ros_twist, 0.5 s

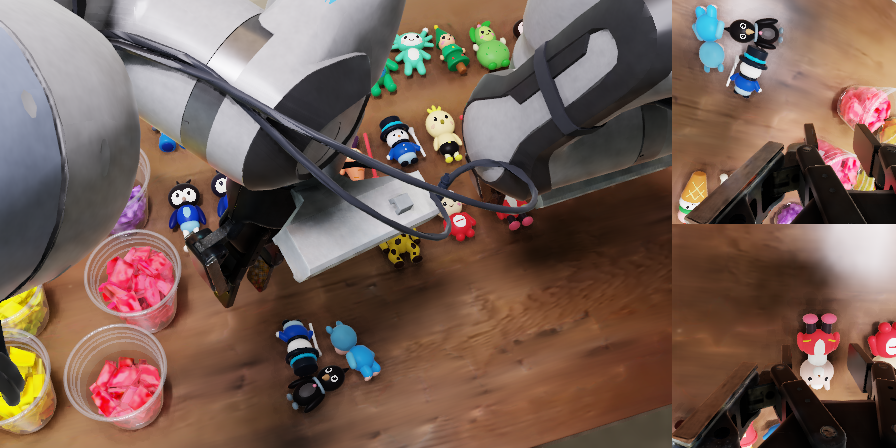R 408 -288 40, 0 1 -100, -7 100 1, 48. L 329 27 155, -14 33 -93, -36 86 36, 34. Camera -20 44 864, 47 -14 -87, -28 -96 0

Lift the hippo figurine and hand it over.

right_twist: {linear: {x: 0.057, y: -0.056, z: 0.062}, angular: {x: 0.00, y: 0.00, z: 0.00}}
right_gripper: {position: 0.049}
left_twist: {linear: {x: -0.004, y: -0.090, z: -0.062}, angular: {x: -0.15, y: -0.05, z: 0.00}}
left_gripper: {position: 0.033}
